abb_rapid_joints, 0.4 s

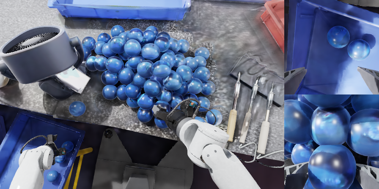R joints -88 -50 60 -128 106 29 -59, 363 -53 77, 48 43 -76, -4 -86 -51, 65. L joints 122 -65 -101 -84 71 1 -46, 158 455 -218, 15 22 -96, -98 -11 -18, 78. Camera 212 5 765, 28 4 -96, 14 -99 0
T_ROB_R: MoveAbsJ [-87.7,-50.4,60.1,-128.2,106.2,29.5,-58.8], vmax, fine, tool0;
T_ROB_R: g_MoveTo 64.7;
T_ROB_L: MoveAbsJ [122.2,-64.7,-100.7,-83.8,70.9,0.9,-45.5], vmax, fine, tool0;
T_ROB_L: g_MoveTo 78.3;

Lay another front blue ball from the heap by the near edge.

T_ROB_R: MoveAbsJ [-86.1,-52.2,59.4,-131.6,108.6,28.7,-64.6], vmax, fine, tool0;
T_ROB_R: g_MoveTo 45.9;
T_ROB_L: g_MoveTo 78.5;
